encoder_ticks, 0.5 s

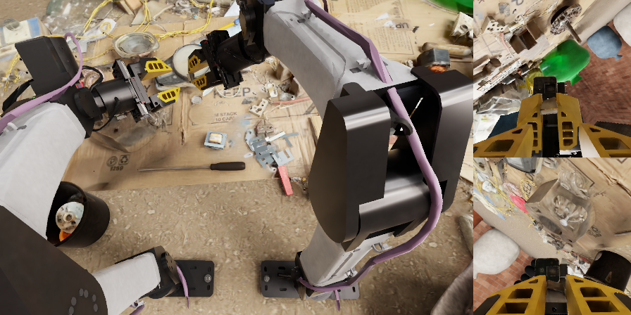R joints 16 107 91 -47 -48 78, 383 84 192, 9 79 -60, -74 -35 -57, 15. L joints 22 82 53 -19 64 -99, 358 131 205, 61 -73 -32, 74 36 57, 33. Camera 38 -9 573, 39 2 -92, 1 -100 -2
2229,3264,3081,1512,1504,2940,15,2293,2979,2656,1837,2775,921,33

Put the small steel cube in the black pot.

2229,3264,3081,1512,1504,2940,9,2289,2974,2637,1857,2782,918,32
